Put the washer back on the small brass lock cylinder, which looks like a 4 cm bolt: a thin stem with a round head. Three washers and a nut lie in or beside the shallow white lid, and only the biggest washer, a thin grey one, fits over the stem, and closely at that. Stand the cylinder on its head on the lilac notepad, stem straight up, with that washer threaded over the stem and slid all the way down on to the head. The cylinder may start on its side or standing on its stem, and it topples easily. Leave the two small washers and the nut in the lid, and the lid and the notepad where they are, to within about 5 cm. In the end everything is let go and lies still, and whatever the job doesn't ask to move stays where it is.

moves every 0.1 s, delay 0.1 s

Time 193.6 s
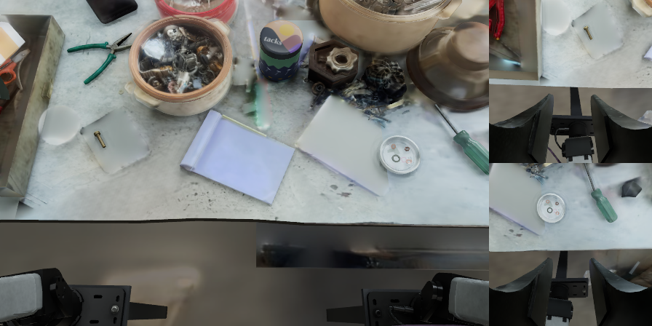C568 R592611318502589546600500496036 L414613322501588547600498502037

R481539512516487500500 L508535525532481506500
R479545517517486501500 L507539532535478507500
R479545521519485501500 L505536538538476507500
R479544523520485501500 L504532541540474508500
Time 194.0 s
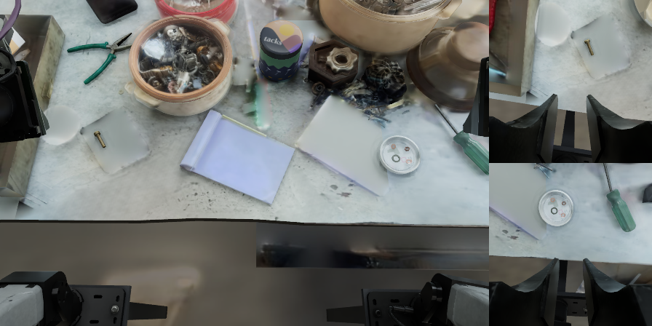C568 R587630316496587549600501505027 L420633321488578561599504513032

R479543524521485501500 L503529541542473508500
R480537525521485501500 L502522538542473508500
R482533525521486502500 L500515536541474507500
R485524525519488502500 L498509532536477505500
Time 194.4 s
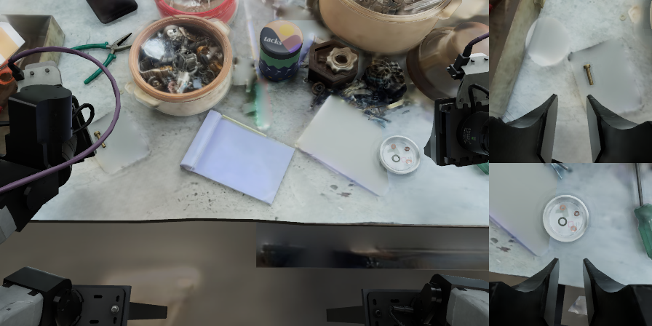C568 R582651317488583555599502517027 L423654327469558575595511530032

R487520523518490501500 L498506528532480503500
R489512522516492501500 L498501523527484500500
R490511519513493501500 L500499519524488499500
R491507516510494501500 L500496515520491498500
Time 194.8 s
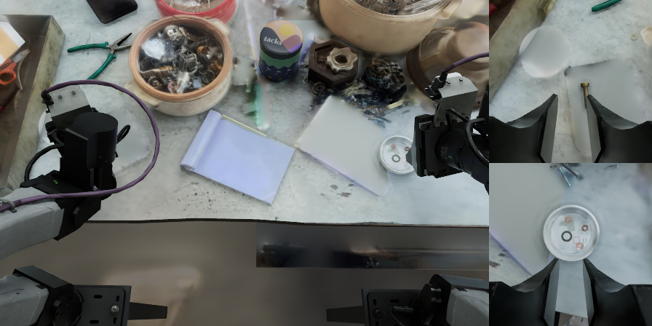C568 R580662319484577561597502523027 L423664331455540579589512545032

R492506513508494501500 L501495511516493498500
R492503511507495501500 L501492509513494498500
R493501509506495501500 L501492506510495498500
R494498507505496500500 L500494503507496498500
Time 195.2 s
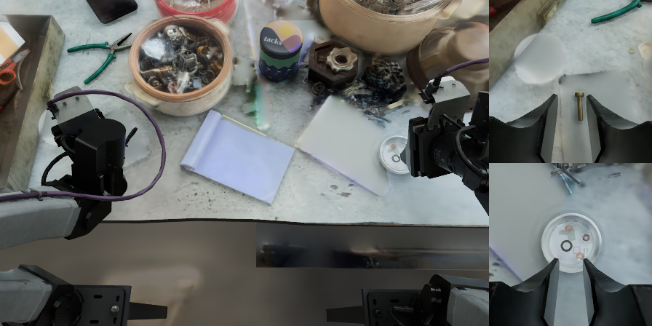C568 R579665321483575564597501525027 L424665334451532581587507550032

R494497506504496500500 L499495501505497499500
R494497504503496501500 L499497500504498499500
R495498504503497501500 L499498499503498500500
R495498503503497501500 L499499499503498500500
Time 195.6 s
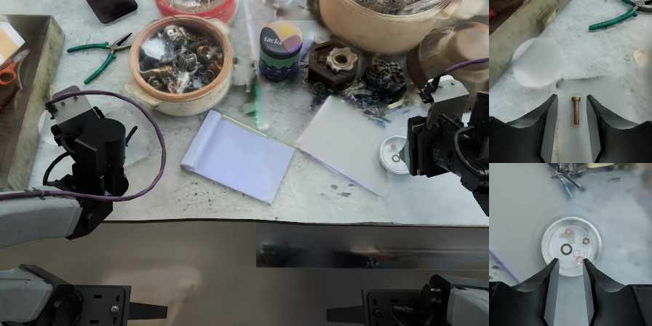C568 R579665322482574565597500526027 L424664335451530582586504551032

R495498503503497501500 L499499499502498500500
R495499503502497501500 L499498499
R495498503502497501500 L499498499
R495498503502497501500 L499498499
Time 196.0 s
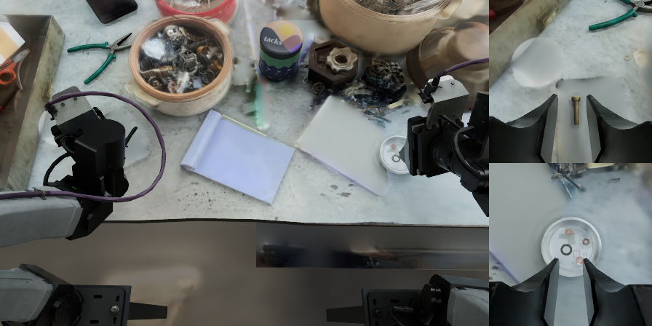C568 R579665322482573566597500526027 L424664335451529582586503551032

R495497503503497501500 L499498499
R495497503503497501500 L499498499
R495498503503497501500 L499498499
R495498503503497501500 L499498499
R495498503502497501500
R495497503502497501500
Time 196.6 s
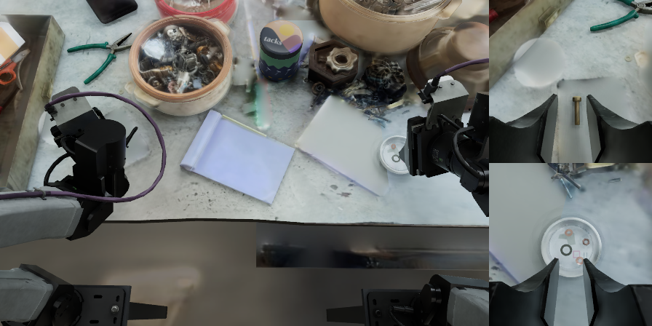C568 R579665322482573566597500526027 L424664335450529581586503552032

R495497503502497501500
R495497503502497501500
R495497503502497501500
R495497503502497501500
R495497503502497500500
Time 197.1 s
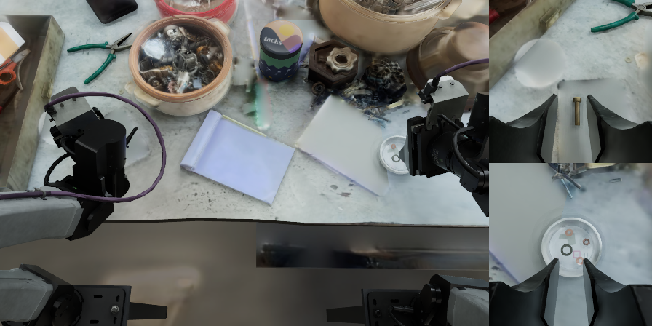C568 R579665322482573566597500526027 L423664335449528581585503552032

R496497503502497500500
R498498502
R499498502
R500498502
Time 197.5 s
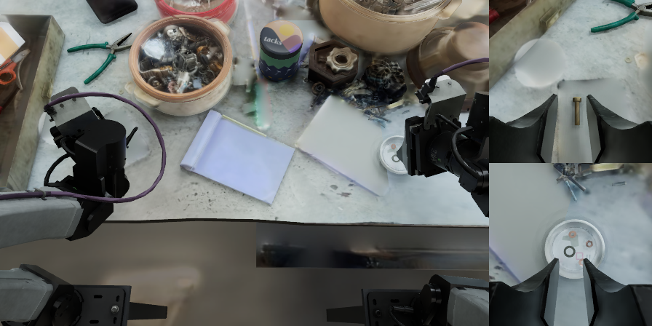C568 R578665322480573566596500528027 L423664335449528581585503552032

R500498502
R499504502 L501506501
R499510503 L502512501
R498515503 L503517502
R497517503 L503516502
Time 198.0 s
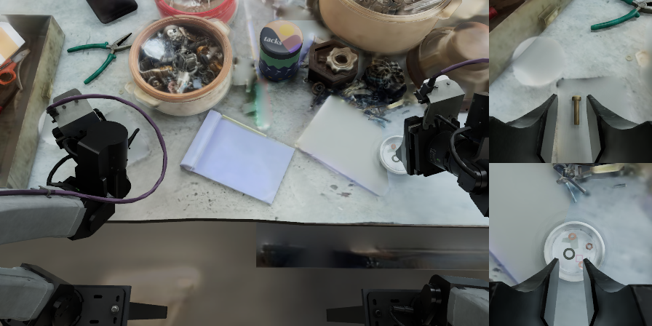C568 R578667323480573566596500529027 L424666334449529581585504552032

R498510504 L503508504
R499507505 L503506504503499499500
R500506505503501500500 L502505504
R500509503 L502508503
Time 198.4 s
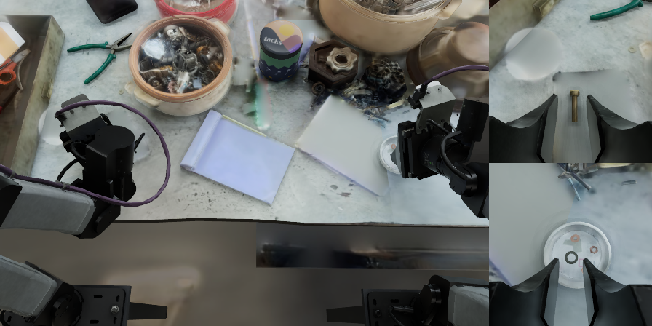C568 R577671323479573566595500530027 L425670335449529581585504552032

R500508502 L501506502
R500506502 L501505502
R500504503 L501504501
R500505502 L500506501
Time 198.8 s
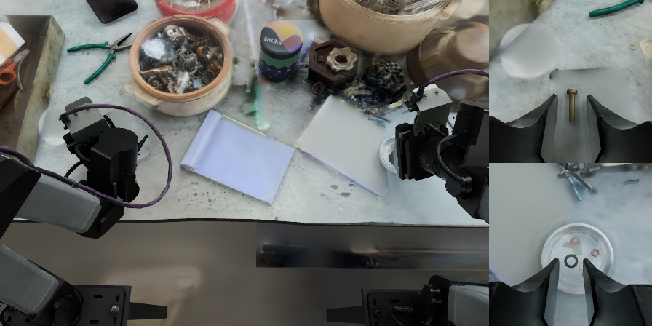C568 R577673324479572566595500530027 L425672335449528581585503553032

R500506500 L500506500
R500505500 L500505500
R500503499 L500503500
R501502500
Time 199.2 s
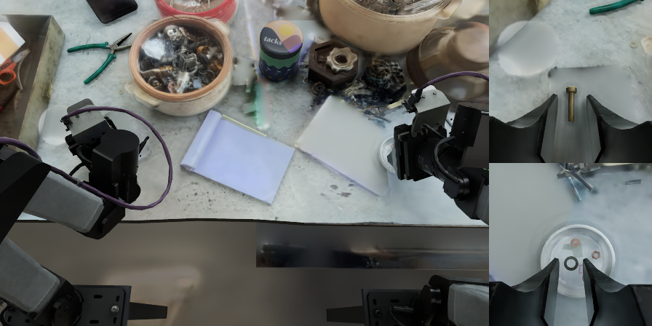C568 R576674324479572566595500530027 L425673335449528581585502553032

R501502499 L499502500
R501502499 L499503500
R501502499 L499503499
R501502499 L499503499
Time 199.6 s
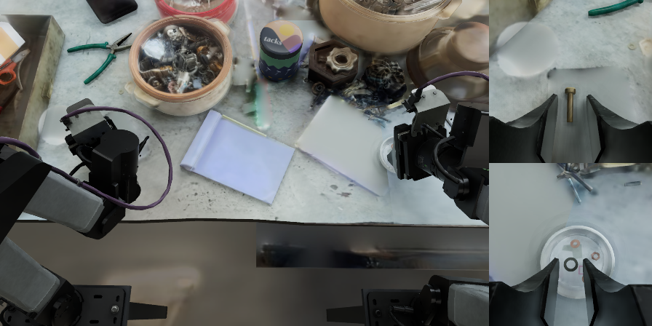C568 R576674324479571567595500530027 L425673336449527582585502553032

R501502499 L499503499
R501502499 L499503499
R501502499 L499503499
R501502499 L499503499
R501502499 L499503499
R501502499 L499502500
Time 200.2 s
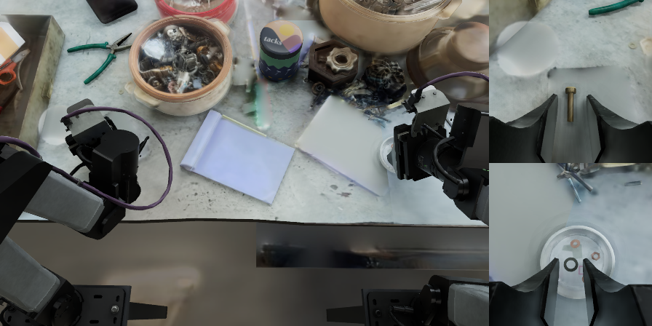C568 R576674324479571567595500530027 L425673336449527581585502553032

R501502499
R501502498
R501502498
R501502498
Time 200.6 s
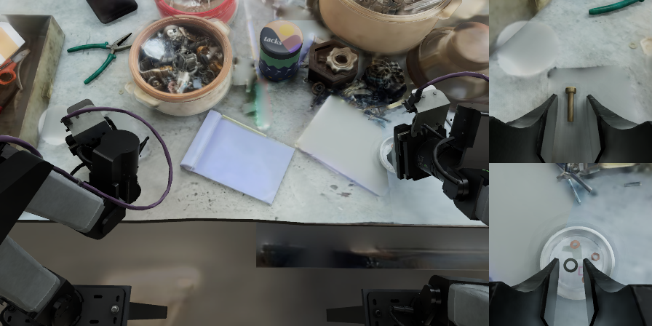C568 R576674325479571567595500530027 L425674336449527581585502553032

R501502498
R501502498
R501502498
R501502498
R501502498
R501502498
R500502498
R500502498
R500502497 L501501500499500500490
R500502496 L501501500499500500490
R500502496499500500473 L500501500499500500471
R500502496499500500473 L500501500499500500477
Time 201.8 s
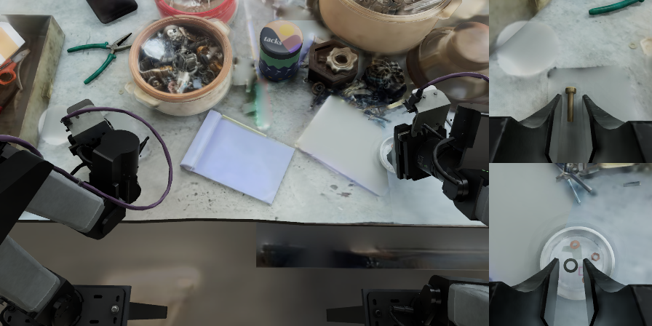C568 R577674325480571568596500529021 L425674336449527581585502553016

R499502496498500500486 L500501500499500500490
R499502496498500500486 L501501500499501500494
R499502496498500500486 L500501499499500500494
R499502496 L501501500499501500494
R499479496 L501483500494509498494
R499456497 L502464500489518496494
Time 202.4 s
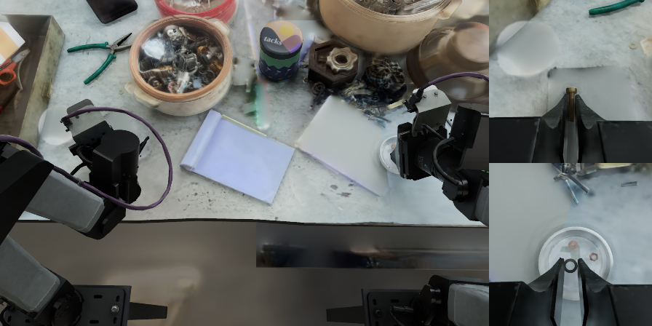C568 R577674325480571568596499529015 L425674335449528582585502552007

R497440512495502500490 L509454499485526494494
R495431530495504499490 L516459497481531495494
R492442541490507498490 L528486494474535499494
R493459540484509498490 L533504490470537501494
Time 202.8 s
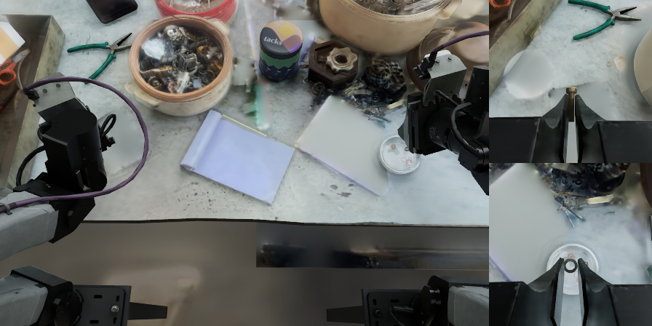C568 R575656333481570568596499528015 L425657338466535587593498537007

R495468541481511497490 L538511487471537501494
R496466541482512497490 L539505488475537499494
R497465538484512497490 L541497491479536497494
R497466532485511497490 L541494493481535497494
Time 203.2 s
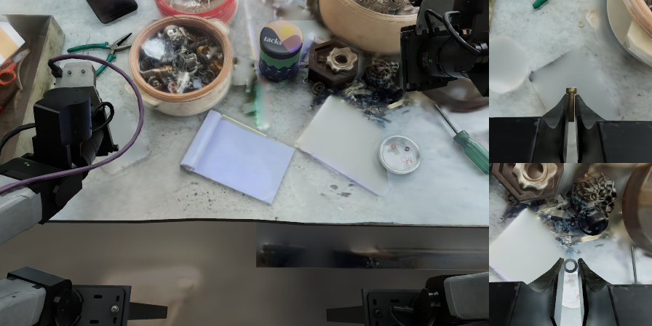C568 R572644352487579560598501520015 L434661335493559580600505505007

R494480519486508497490 L541496492481535500494
R490491509487505497490 L540497490481535502494
R488502499488502497490 L539495489482535504494
R487504498490501498490 L539494489483535505494
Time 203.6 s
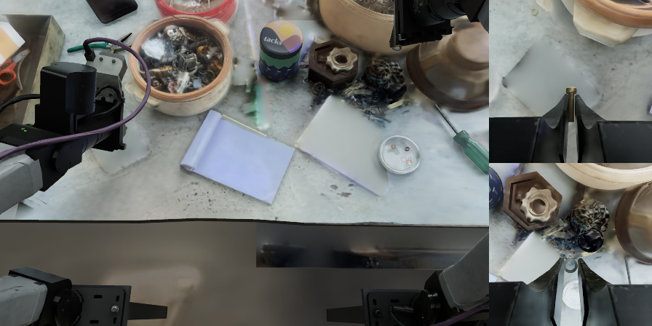C568 R568637363492584553599501513015 L444662335513575565597504476007

R490502498493500498490 L541493488483535505494
R493499500496500498490 L539494486483535505494
R496497500497500498490 L537494485483534506494
R498495500 L536494484484534508494
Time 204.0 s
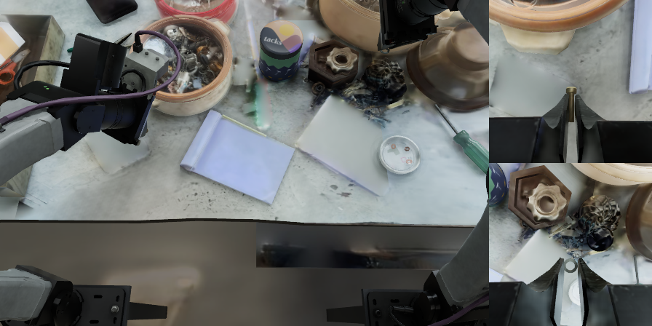C568 R565640364493588548599501513015 L455662334524586545585504447007

R499495500 L535493483485534510494
R500495499 L534493483486534512494
R501495499 L531493482486533513494
R501494499 L529494482486533513494
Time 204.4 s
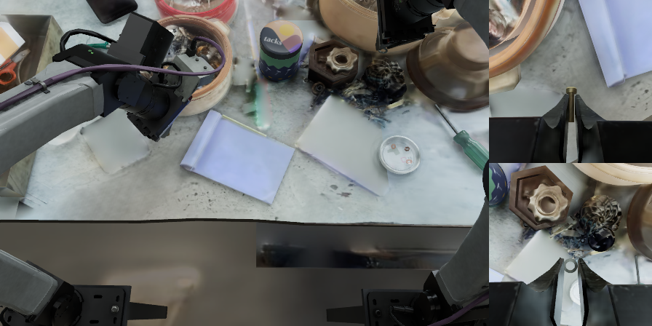C568 R564640364494588547599500513015 L466662333524594525563504423007

R501494499 L526494482487532515494
R501494499 L523494482487532516494
R501494499 L521494482490531518494
R501494499 L519493482492531520494
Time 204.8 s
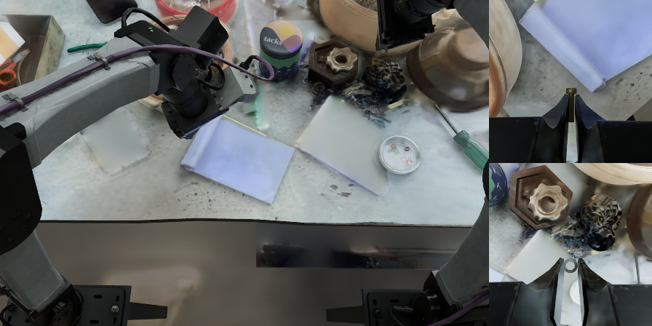C568 R564640364494588547599500513015 L479663332517598509536502407007

R501495499 L517493482494531521494
R500497499 L517492484495531522494
R500497499 L514493486496531523494
R500497499 L512493487496530524494
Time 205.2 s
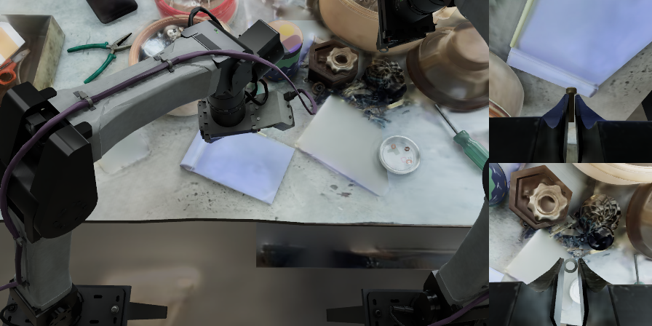C568 R564639364494588547599500513015 L489663329501600504506504400007

R500497499 L504498488497528523494
R500497499 L498501489498527522494
R500497499 L490504491499524520494
R500497499 L490504495501522518494
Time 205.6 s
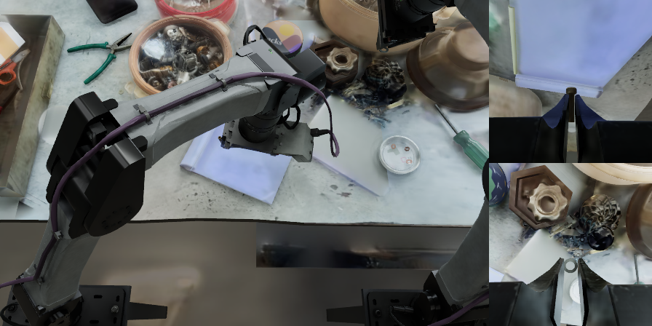C568 R564639364494588547599500513015 L495666326484599506478502402007

R500497499 L491505497501518515494
R500497500 L490508496500516514494
L491509496500513512494
L492508497500511510494
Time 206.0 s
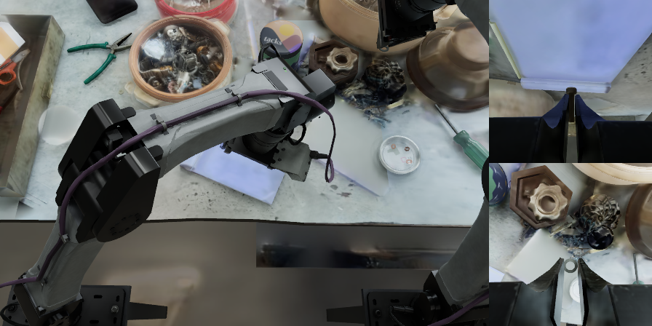C568 R564639364494588547599500513015 L494668326475596512463502407007

L494505497500509508494
L496503497499507507494
L496502496499505506494
L495501495498504505494
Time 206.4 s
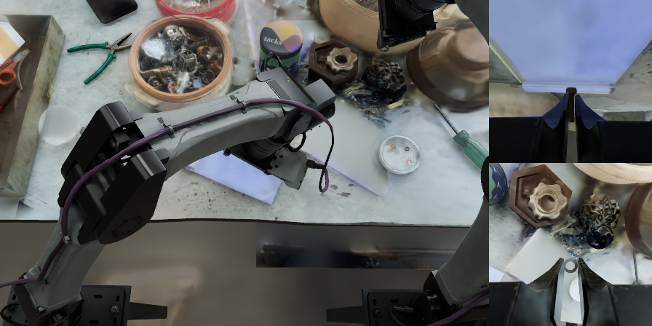C568 R564639364494588546599499513015 L494670327471595515457501410007

L496500495498503504494
L495500495498503504494
L495500495498503504494
L495500494498503504494
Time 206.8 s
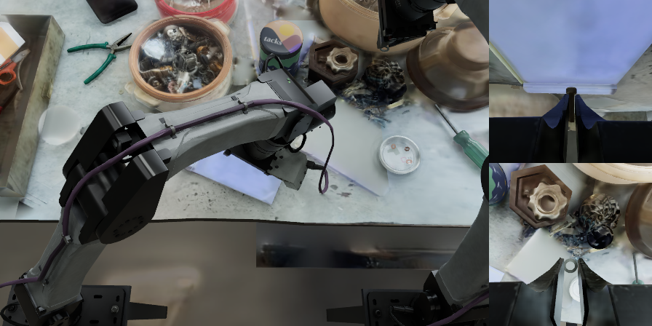C568 R564639364494588546599499513015 L494670327471595515456501410007

L495499494498503505494
L494499494498502505494
L494499494498502505494
L495499494498502504494
L495499494498502504494
L495499494498502504494
L495499494498502504494
L495499494498502504494
L495499494498502504494
L494499495498502504494
L494499496498502504494
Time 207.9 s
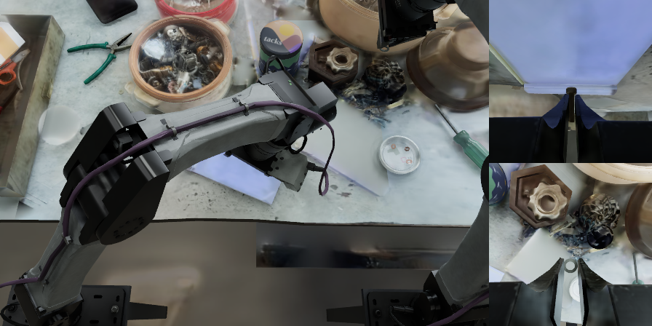C568 R564639364494588546599499513015 L494670326471594516455501411007

L494499497498501503494
L495498497498500503494
L495499497
L496499497
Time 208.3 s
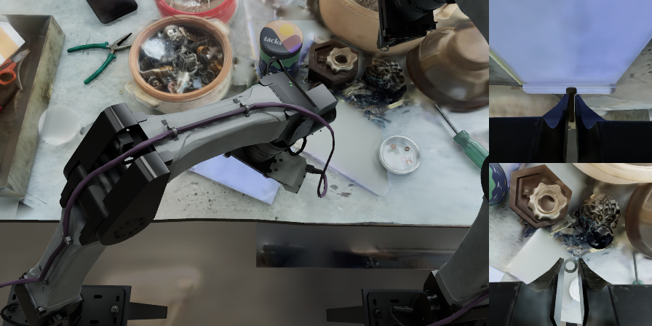C568 R564639364494588546599499513015 L494670326470594516454500411007

L497499498
L497499498
L497499498
L498498499
L498498499
L498501499
L498504499
L498506499
L498508499
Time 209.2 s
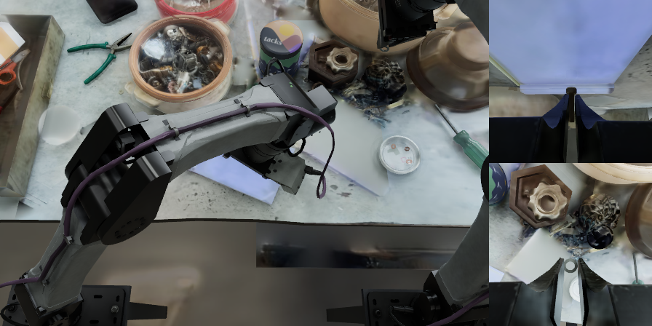C568 R564639364494588546599499513015 L493671326469594515454499411007

L499510499
L500511500
L501512501
L502511502
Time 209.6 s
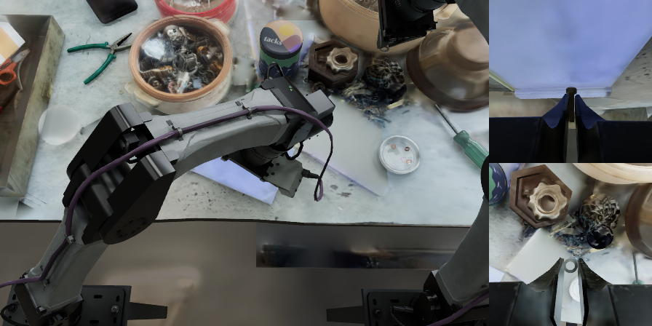C568 R564639364494588546599499513015 L492673325467593514454497411007

L503511502
L504511503
L503512503
L503514503
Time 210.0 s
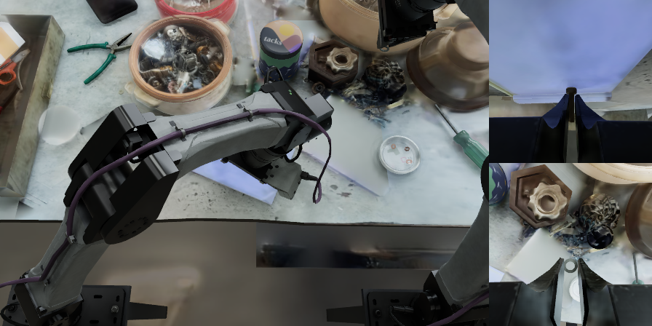C568 R564639364494588546599499513015 L492674325466593514454497411007

L500500500500500500494
hold
hold
hold
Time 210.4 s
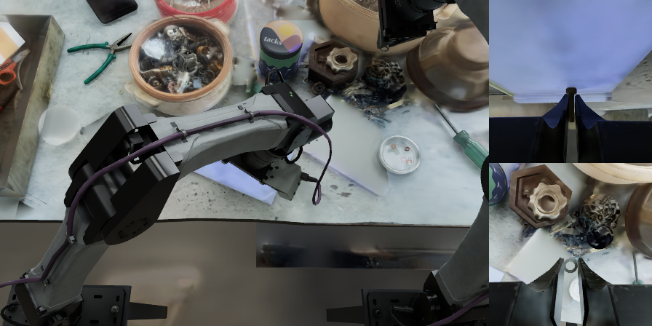C568 R564639364494588546599499513015 L492674325466593515453497412007

L500501500500500500528
L500501500500500500528
L500501500500500500522
hold
hold
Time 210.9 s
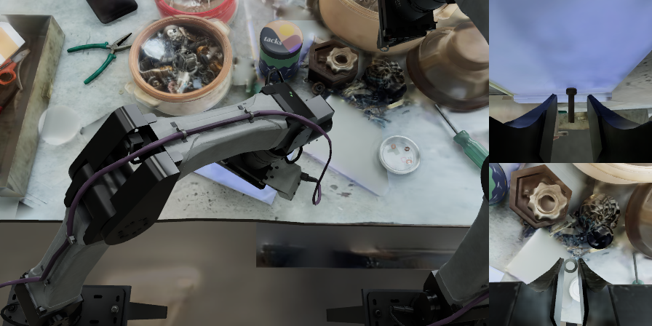C568 R564639364494588546599499513015 L492675325466593515453497412033

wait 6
L499477500499497497500
L498454500499494495500
L481445498498487490500
L465441494498480484500
R478504496500494500490 L443447490497474480500
R456507493500489500490 L434456487496470477500
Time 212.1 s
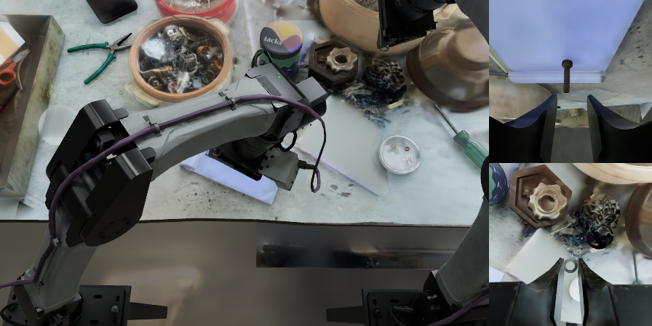C568 R564639364494588546599499513015 L486664325471595511461498408033

R438510488500484501490 L437466486496470475500
R433513486500483501490 L445473488497471474500
R438516484500484501490 L450475490500472473500
R441518483500485501490 L451475492502472472500
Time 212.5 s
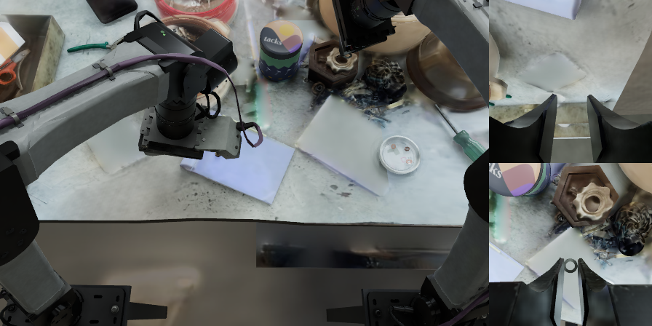C568 R544639360487588545595499530015 L461655321486599499491498400033

R441519479500484501490 L451474492505473472500
R441518478500484501490 L452474494508474472500
R441518474500484501490 L456475495510478474500
R443518472500484501490 L461476496510481476500
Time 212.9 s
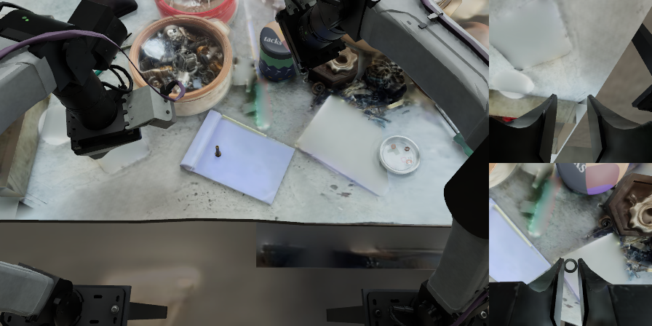C568 R524643352478588542588499547015 L439648318507600500524499403033

R445518468499484501490 L469478498510485478500
R447518466499484501490 L474480498510487480500
R449518463500484501490 L481483497508490483500
R450518461500484501490 L486483496508492485500
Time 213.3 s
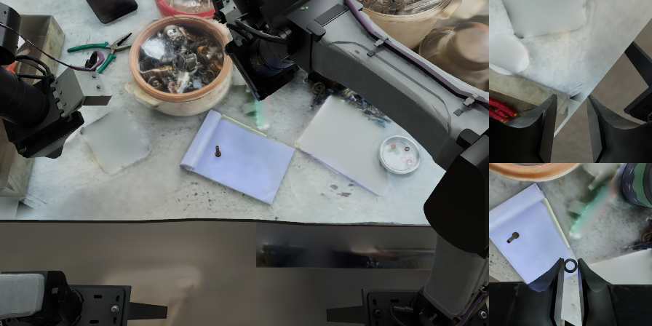C568 R505646341471588537578499563015 L423644318522597511545500411033

R459520466499487501490 L493484496507495487500
R467521474500490501490 L496484497507497489500
R481524485499494500490 L501484498507498491500
R488524491499496500490 L503484499506499492500
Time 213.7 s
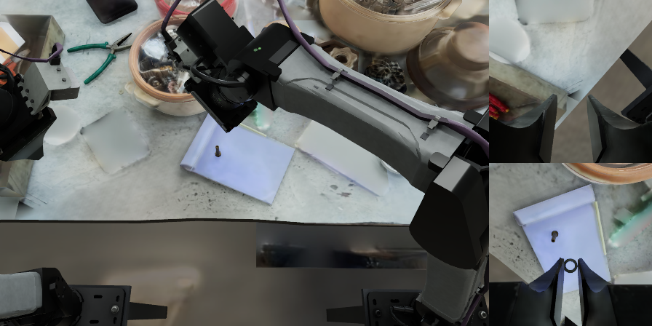C568 R492650329466588532567499574015 L417643317528595514552497415033

R493521496 L505484500506500494500
R495519497 L506484500506500494500
R496516498 L506484501507500495500
R496515498 L506484502507499495500
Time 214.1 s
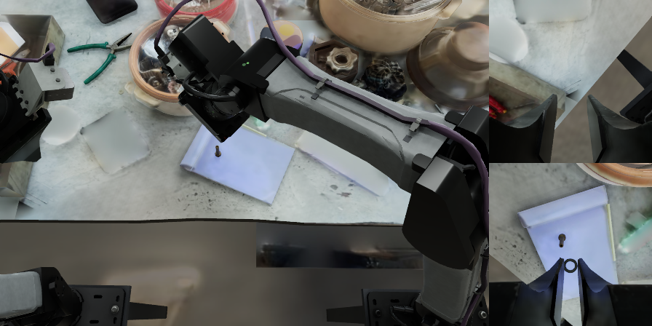C568 R490654328466589531566499575015 L417643316530594514552496415033

R497513498500499501490 L506485502507499496500
R499512499 L506485502507499496500
R500510499 L506485502507499496500
R500509499 L506485502506499496500
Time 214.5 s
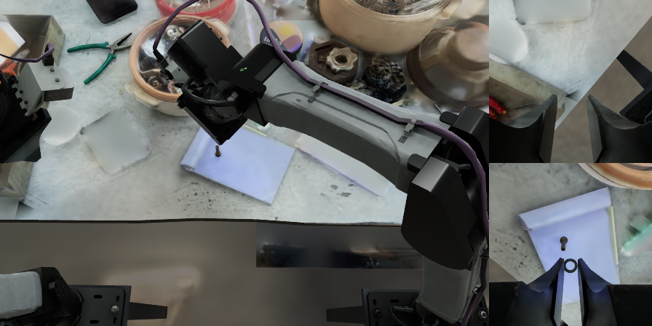C568 R489655328465588531565499576015 L417643316531594514552496415033

R500508499 L506485502506499496500
R500509499 L506485502506499496500
R500509498 L506485502506499496500
R501509498 L506485502506499496500
R501509498 L505486502506499496500
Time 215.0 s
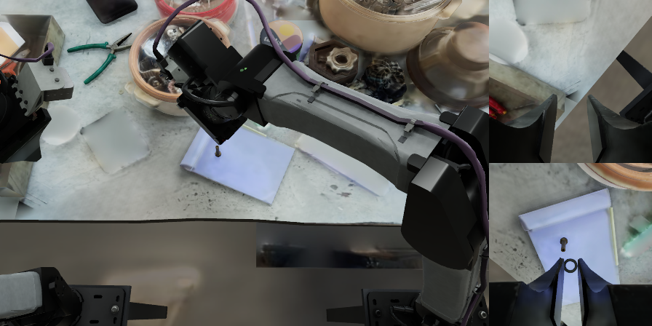C568 R489655328465588531565499576015 L417643316532594515552496414033

R501509498 L503488503505499497500
R500508498 L501492503503499499500
R501508498 L500496503
R500508498 L500496503
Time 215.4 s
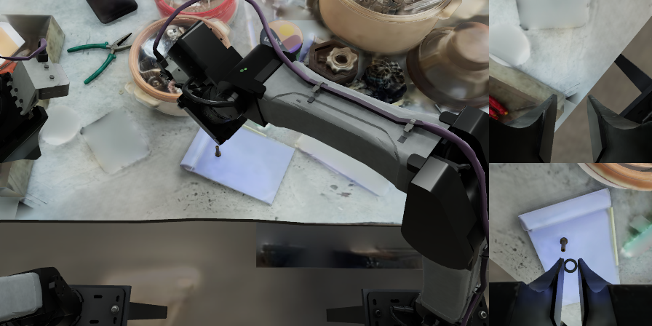C568 R489656328465588531565499576015 L418640316534592518552498415033

R500508498 L500496503
R501508498 L500496503
R500508499 L500497503
R500508498 L500497503
R501508498 L500497502
R501508498 L500497502
R500508498 L500497502
R500508498 L500497502
R501508498 L500497502
R501508498 L500498502
R501508498
R500508498
R500508498
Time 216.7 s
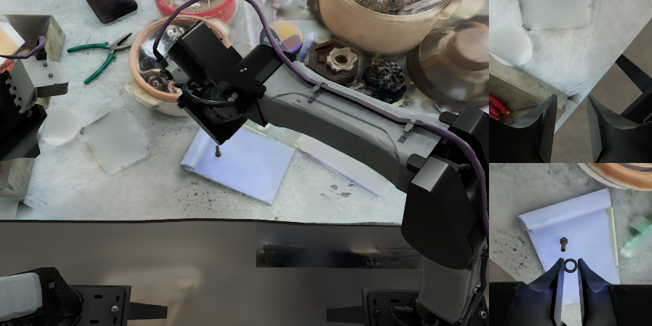C568 R489656328465588531565499576015 L418640316533592519552499415033

R500506499
R500505499
R500505499
R498509498
R497512497499498501490
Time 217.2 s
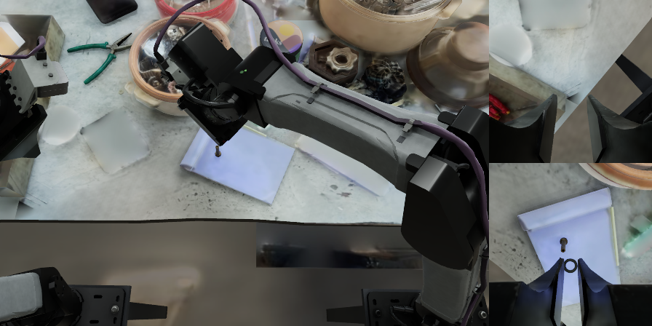C568 R489656328465588531565499576015 L418639316534592519552499415033

R497512497
R496513496
R495513496
R495513496
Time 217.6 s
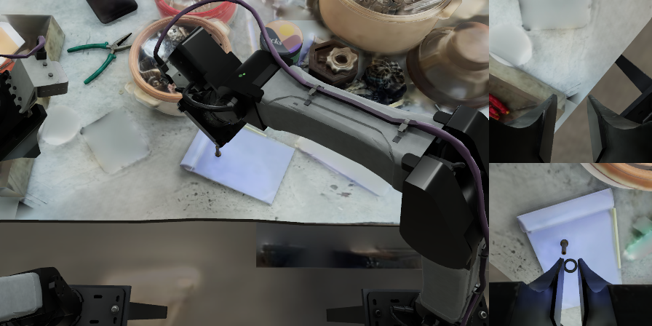C568 R488658327465588531565499576015 L418639316534592519552499415033

R496514496499498500490
R496514497
R497512497
R498510497
